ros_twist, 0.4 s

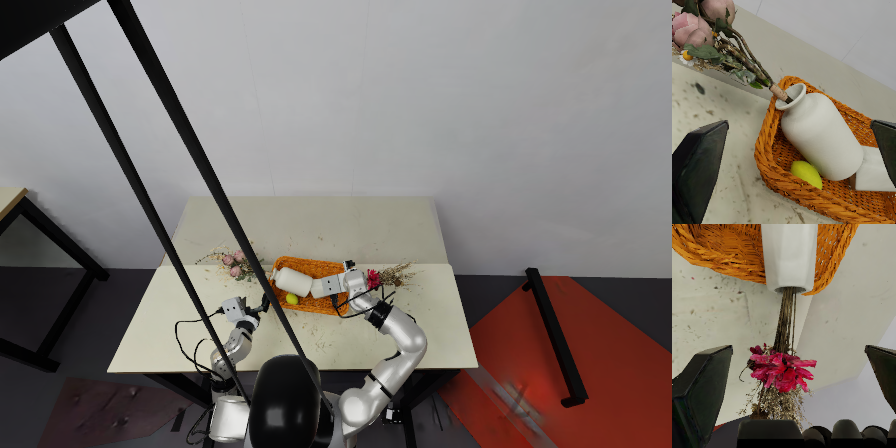R 357 -149 213, 50 -9 -86, 86 21 47, 81. L 325 147 175, 97 -8 -24, 4 -89 46, 81. Camera -95 -66 1014, 64 -3 -76, -2 -100 2

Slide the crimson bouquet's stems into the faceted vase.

right_twist: {linear: {x: -0.014, y: 0.002, z: 0.016}, angular: {x: 0.00, y: 0.01, z: 0.00}}
right_gripper: {position: 0.082}
left_twist: {linear: {x: 0.000, y: 0.000, z: 0.000}, angular: {x: 0.00, y: 0.00, z: 0.00}}
left_gripper: {position: 0.081}
